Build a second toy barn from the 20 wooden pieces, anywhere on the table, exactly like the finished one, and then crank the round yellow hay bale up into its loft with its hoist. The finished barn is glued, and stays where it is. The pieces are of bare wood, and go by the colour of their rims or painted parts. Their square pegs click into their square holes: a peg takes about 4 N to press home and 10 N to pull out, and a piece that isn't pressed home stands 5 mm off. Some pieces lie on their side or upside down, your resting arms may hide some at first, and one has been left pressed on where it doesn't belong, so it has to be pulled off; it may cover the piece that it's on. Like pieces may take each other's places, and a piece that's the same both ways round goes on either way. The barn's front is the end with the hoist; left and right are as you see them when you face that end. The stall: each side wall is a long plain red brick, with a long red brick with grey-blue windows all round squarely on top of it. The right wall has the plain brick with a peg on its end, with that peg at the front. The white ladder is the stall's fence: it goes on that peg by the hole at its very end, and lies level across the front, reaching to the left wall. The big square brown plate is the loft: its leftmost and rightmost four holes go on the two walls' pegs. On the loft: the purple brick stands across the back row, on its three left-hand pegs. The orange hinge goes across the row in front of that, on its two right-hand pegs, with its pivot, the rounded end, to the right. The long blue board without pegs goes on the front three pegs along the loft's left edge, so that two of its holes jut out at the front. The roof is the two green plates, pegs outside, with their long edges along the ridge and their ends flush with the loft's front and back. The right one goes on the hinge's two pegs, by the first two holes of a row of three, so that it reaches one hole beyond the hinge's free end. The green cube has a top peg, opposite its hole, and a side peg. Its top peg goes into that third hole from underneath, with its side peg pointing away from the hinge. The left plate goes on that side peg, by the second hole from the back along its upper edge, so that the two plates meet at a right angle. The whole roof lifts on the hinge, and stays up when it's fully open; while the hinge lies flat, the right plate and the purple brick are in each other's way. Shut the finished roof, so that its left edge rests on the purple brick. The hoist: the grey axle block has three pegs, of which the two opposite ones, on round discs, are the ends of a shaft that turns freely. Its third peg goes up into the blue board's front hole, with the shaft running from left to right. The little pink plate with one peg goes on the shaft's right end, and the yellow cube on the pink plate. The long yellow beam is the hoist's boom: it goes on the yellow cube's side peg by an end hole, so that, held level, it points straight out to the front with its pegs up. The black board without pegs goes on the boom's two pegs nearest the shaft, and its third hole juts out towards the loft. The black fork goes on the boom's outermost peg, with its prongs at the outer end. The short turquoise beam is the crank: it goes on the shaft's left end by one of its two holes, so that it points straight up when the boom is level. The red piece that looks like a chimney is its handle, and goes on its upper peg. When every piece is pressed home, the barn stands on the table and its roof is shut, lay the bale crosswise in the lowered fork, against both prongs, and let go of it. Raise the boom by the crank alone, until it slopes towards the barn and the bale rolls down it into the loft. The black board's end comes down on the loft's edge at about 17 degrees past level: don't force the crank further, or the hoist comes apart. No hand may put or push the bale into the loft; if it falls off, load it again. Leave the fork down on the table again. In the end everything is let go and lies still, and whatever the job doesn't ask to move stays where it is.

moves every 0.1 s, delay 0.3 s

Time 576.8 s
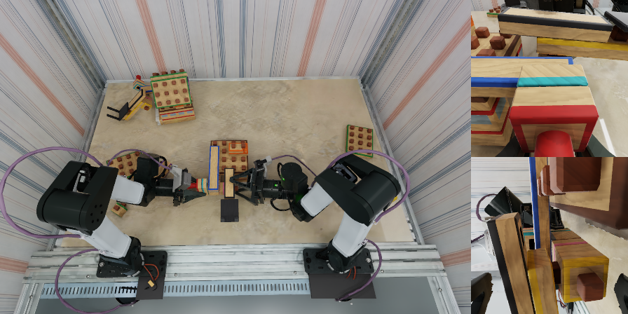C559 R498686334403518515518598497088 L478693334597524503503500400030

R498505501
R501507500
R501507500
R501507500
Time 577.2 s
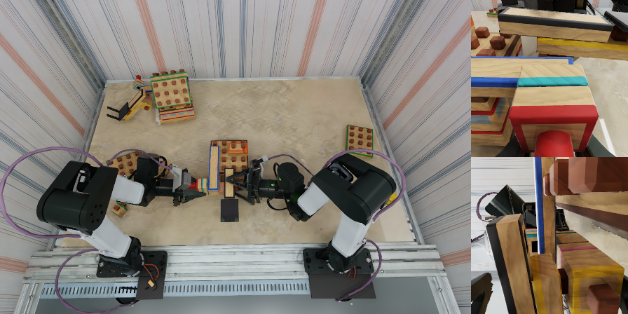C559 R496686334403517514517599498088 L478693334597524503503500400030

R501507500
R501507500
R501506500
R501505500
R501504500
R501504500
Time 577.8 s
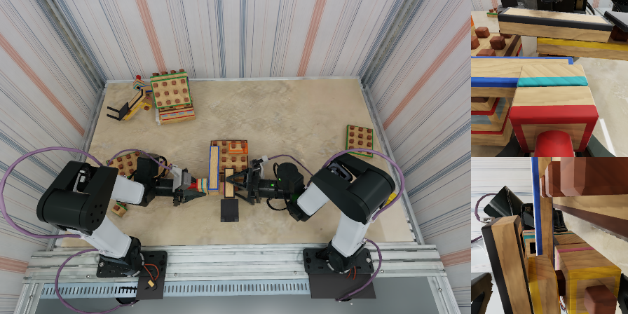C559 R496687334403518515518598498088 L478693334597524503503500400030

R501503500
R501502500
hold
R501501500499500500495 L500500500500501500506
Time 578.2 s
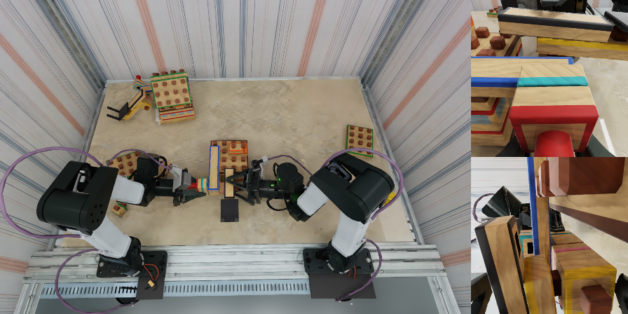C559 R496687334403518515518598497088 L478693334597524503503500400030

R500500500500500500495
R500500499500500500491
R500500499500500500491
R500500500500500500491
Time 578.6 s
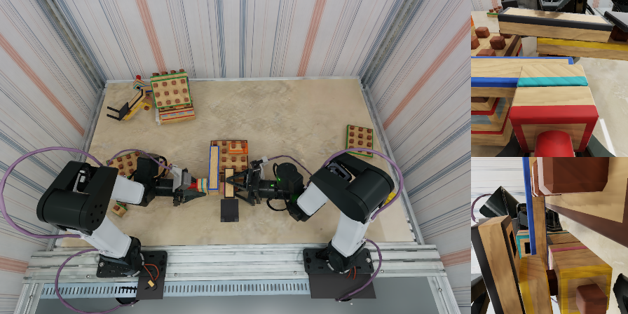C559 R496688334403519514519598496084 L478693334597524503503500400031

R500500500500500500491
R500500500500500500491
R500500500500500500491
R500499500500499501491
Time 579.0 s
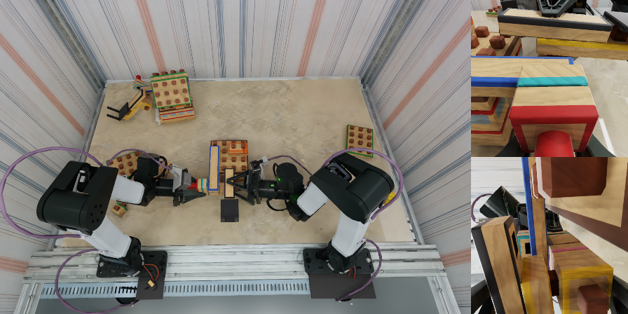C559 R496688334403519514519598496073 L478693334597524503503499400031

R500498499501499501491
R500498499501499501495
R499498498501499501495
R500498499501499501495
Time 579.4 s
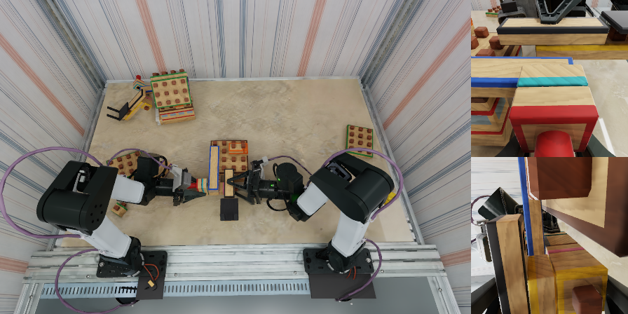C559 R496688334403520515519598495067 L478693334597524502503499400031

R500498499501499501506
R500498499
R499498498
R499498498
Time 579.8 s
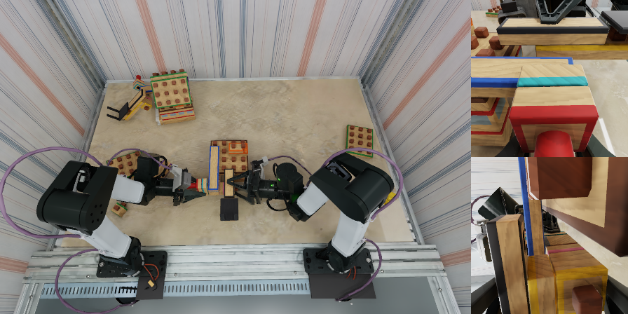C559 R496688334403520515519598495066 L478693334597524502503499400031

R500498499
R500498500
R500498499
R499498499
R500498499
R500498499
R500498499
R500498499
R500498499
R500498499
R500498499
hold
R500498499
R499498499
R499498499
hold
R500499500501500500490 L500501499500500500490
hold
R500499500500500500514
R500498500501500500514
R500499500500500500510
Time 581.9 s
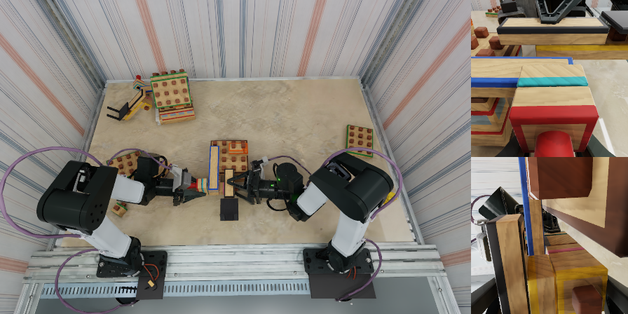C559 R496688334403519515519598495066 L478693334597524502503499400031

R501501502
R501502503
R501502503
R511502499499501498500 L501499501506500500490
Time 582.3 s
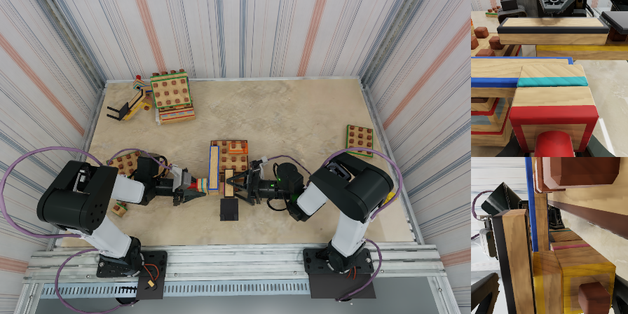C559 R496687334403518513518598497079 L478693334597524502503499400030

R521502496499500498500 L501498503513500500490
R528503494498499497500 L501498503517500500490
R530504494497499496500 L501497502520500500490
R524507494497499495500 L501497502521500500490
R521512494496499493500 L501497502521500500490
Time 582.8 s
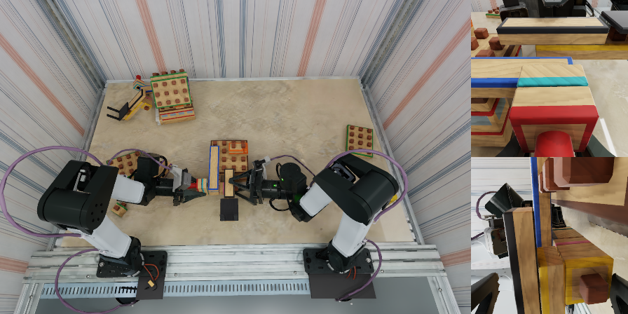C559 R500686334403517515517598498079 L478693334597523503502503400030

R519516497496499491500 L502497502521500500490
R521518500496500489500 L502497502521500500490
R524515502498500488500 L502497502521500501490
R527513503498501487500 L502497502521500501490
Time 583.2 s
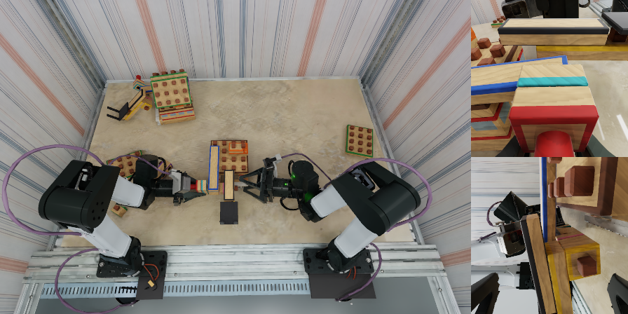C559 R507684335403519517519598500079 L478693334597522506502518402030

R528509504500501487500 L502497502522499501490
R527505506500500487500 L502496501522499501490
R525504507501499487491 L501496501522499501490
R525504507500499487491 L501496501521499501490
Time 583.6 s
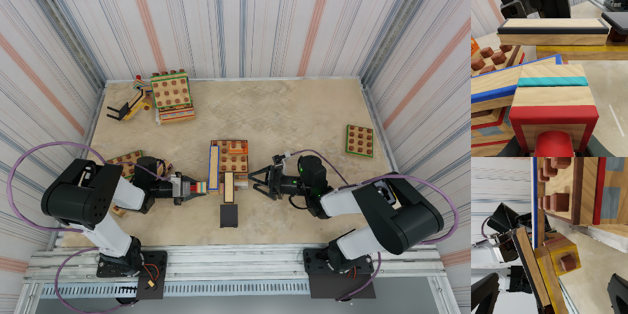C559 R515684338406527522528596503079 L478693334597521509502532405030

R525505505499499488494 L501495501521499500490
R526503505499499489500 L502495501521499500490
R526501504500498490500 L502495501521499500490
R525498504500498490500 L501495501520499501490
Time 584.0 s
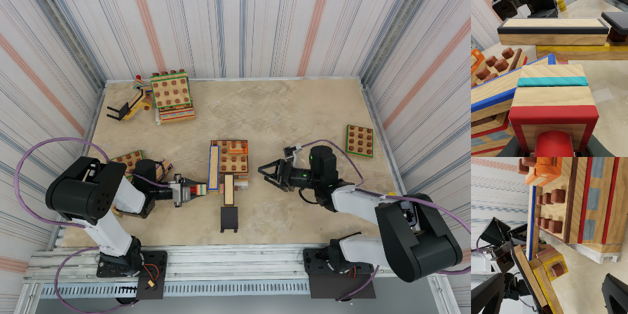C559 R523681343410535528538592509070 L478693334597520512502547412030

R524496502500497491500 L501497499517499501490
R524494500499497492500 L501500498515499501490
R524492497499497493500 L501500498511499501490
R524490495499497493500 L501499498507499501490
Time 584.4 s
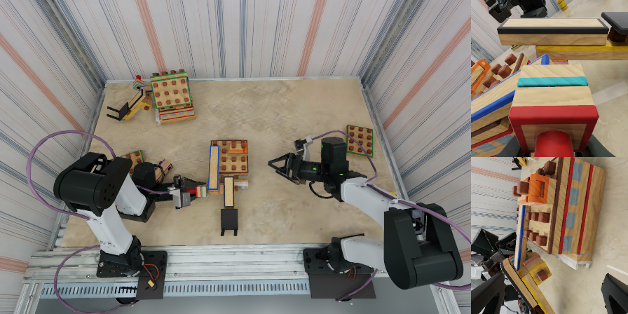C559 R532679349415542532548587513070 L478693335597517515502559420030

R523488492499496494500 L501500498504498501490
R523486490498496495500 L501500498503498501490
R522486487498496496500 L501500498503499501490
R521484485497496497500 L501500498
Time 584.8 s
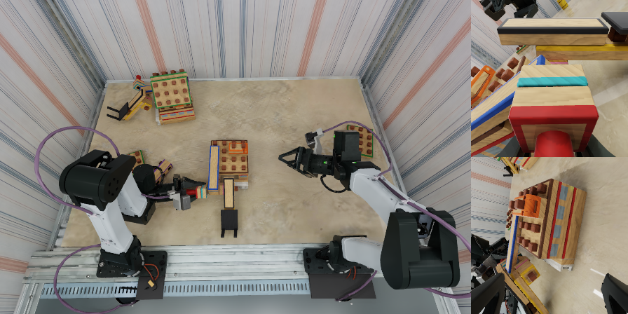C559 R541676352419547536555581517070 L478693335597516516502565424030

R519483482497496498500 L501500498
R518480481497496499500
R516480479498496499500
R515478478498495500500
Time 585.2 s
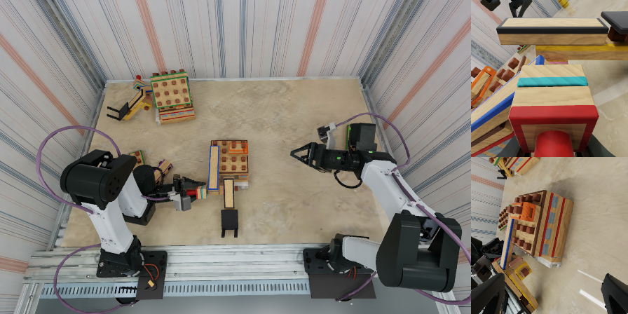C559 R549671352423551538561577520070 L478693335597516517502567426030

R516479480498495501500
R518480483499496502500
R519488488498496503500
R519497494496496504500
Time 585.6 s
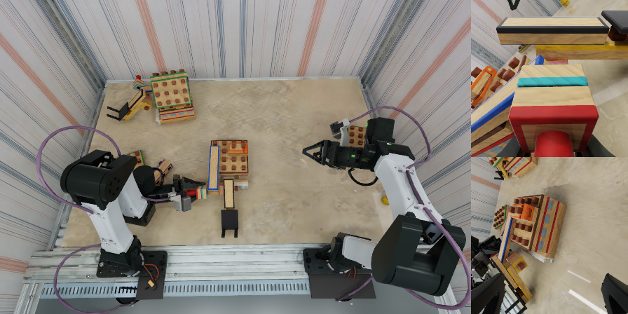C559 R557664351426553540565572525070 L478693335597516518502568426030

R518502497494496506500
R515502497494497507500
R511499495495497507500
R507498495495498508500
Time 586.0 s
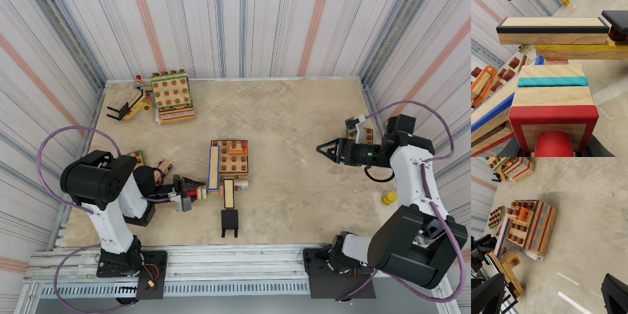C559 R566662352427554542567568529070 L478693335597517518502568427030

R505497495494499508500
R503498495494500509500
R502497496493500509500
R502497496493501510500
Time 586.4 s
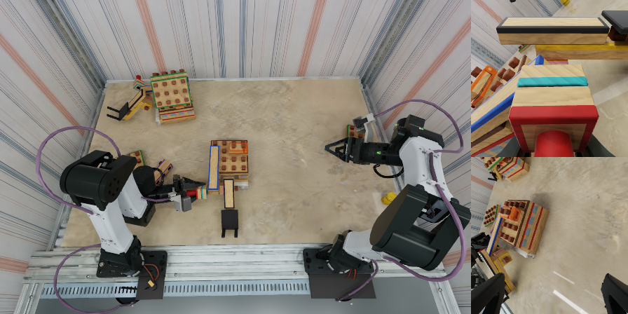C559 R572663353427554542568567530070 L478693335597517518502568426030

R502497497493501510500
R502498496493501510500
R499497496493501510500
R496496495492501509500
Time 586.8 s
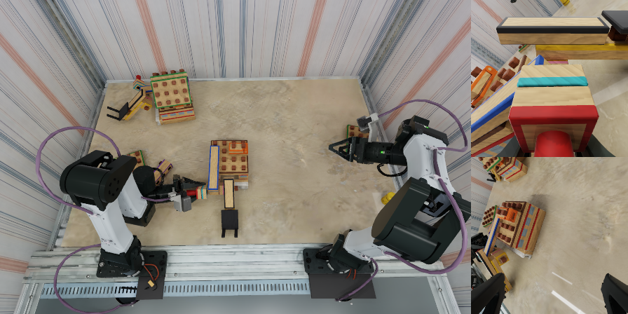C559 R574663354428554543568567531070 L478693335597517518502568426030

R494496494492500509500
R494495494492500509500
R494496494492500509500
R494497494492501510500
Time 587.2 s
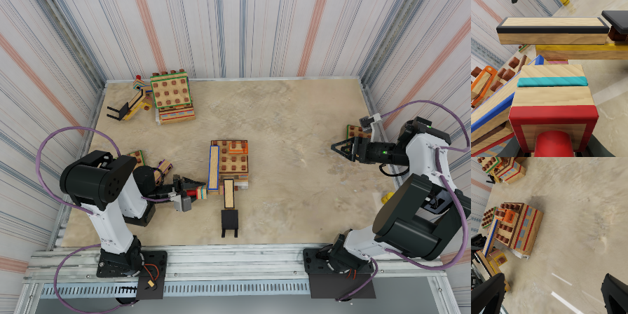C559 R576664354428554543568567530070 L478693335597517518502568426030

R494498494493501509500
R495498494494501507500
R496498494495500505500
R497498496496500503500
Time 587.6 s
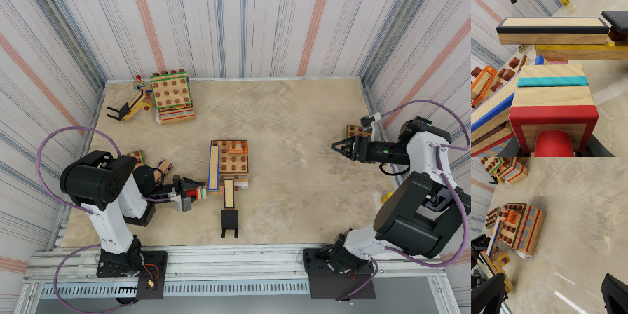C559 R575663354426552542565570529070 L478693335597517518502568426030

R499499497
hold
hold
hold
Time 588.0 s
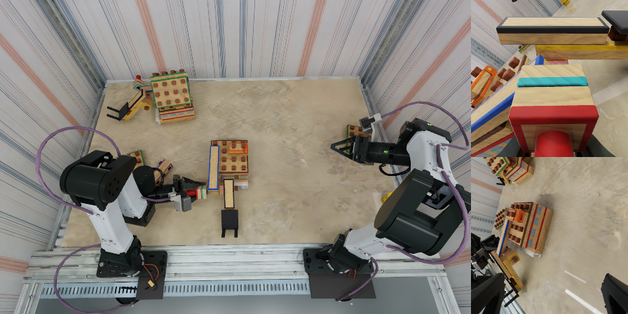C559 R574663353423550540562574525070 L478693335597517518502568426030

hold
hold
hold
hold
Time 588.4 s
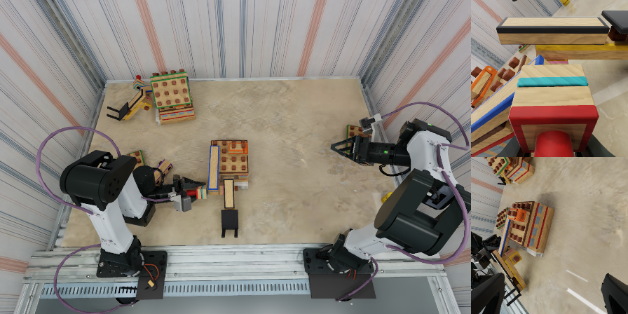C559 R574663353423550540562575525070 L478693335597517518502568426030

L500500500500500500514
L500500500500500500513
L500500500500500500510
L500496500
L501495501
L501495500
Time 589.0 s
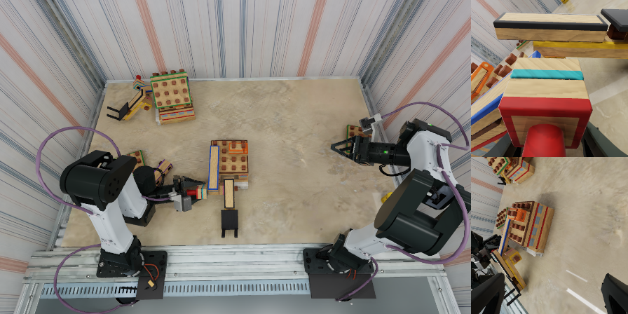C559 R574663353423550540562575525070 L478695334597518519502565424042

L489498492500503499500
L476502484496505499500
L479502482496506499500
L479502480495505499500
L481503480493505498500
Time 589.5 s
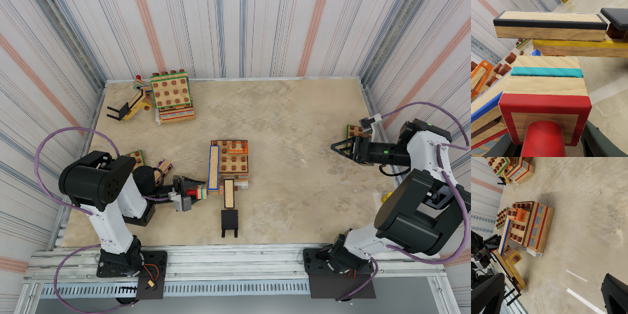C559 R574663353423550540562575525070 L475694335596519520503566425042

L479501490492501499500
L482499499491499500500
L489501505486497502500
L491503507483495503500
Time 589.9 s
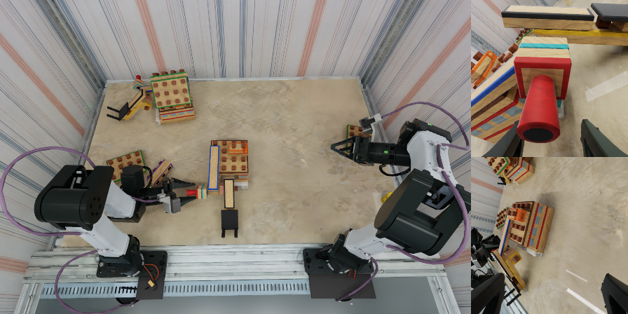C559 R574663353423550540562574525070 L469694333596521521502565424042

L492505512479492505500
L490507517476489507500
L489507520475487509517
L488507520474486509517
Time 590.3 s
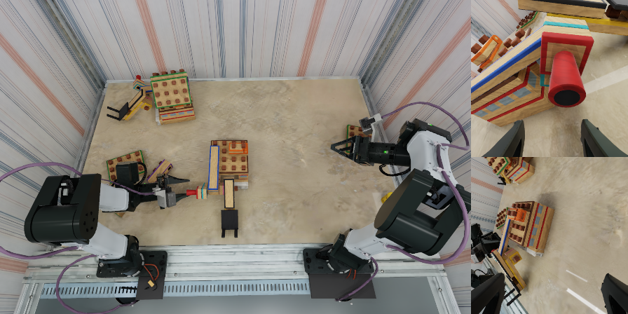C559 R574663353423550540562574525070 L465694337594527523504557418042

L487507518474485509509
L487506516473484509500
L487504513474484509500
L486502512475483509500
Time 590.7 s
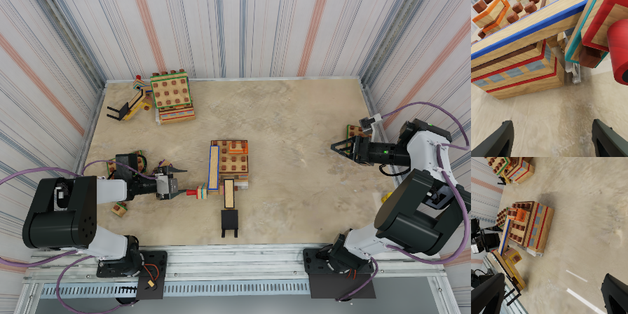C559 R574663353423550540562574525070 L462695344588539527509543410058

L485500510476483509500
L485500509476483509500
L485498507476482510500
L485496505477482510500
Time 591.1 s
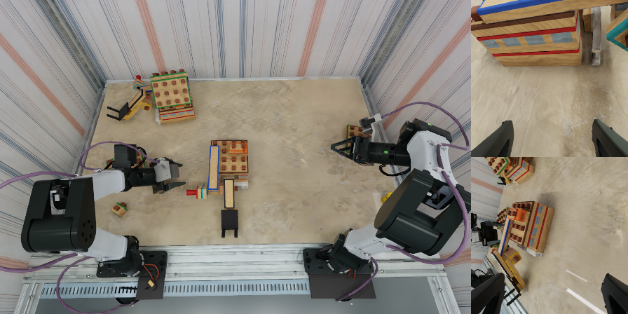C559 R574663353423550540562574525070 L457696350577555531522522405059

L484494502478481510500
L482493500479481510500
L481491498479480511500
L481490497480480511500
